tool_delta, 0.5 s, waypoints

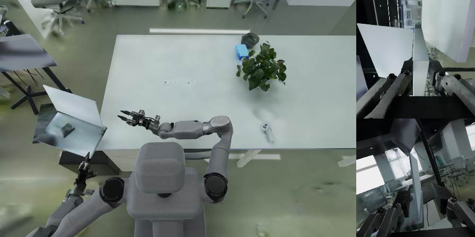R -342 1052 609, -94 -21 28, 23 24 94, 41. L -549 1213 404, 7 2 100, 0 100 -2, 24. Camera 1325, 1 88 48, 100 -1 0

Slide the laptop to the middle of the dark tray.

R500500500500500500501 L567488610498455499476
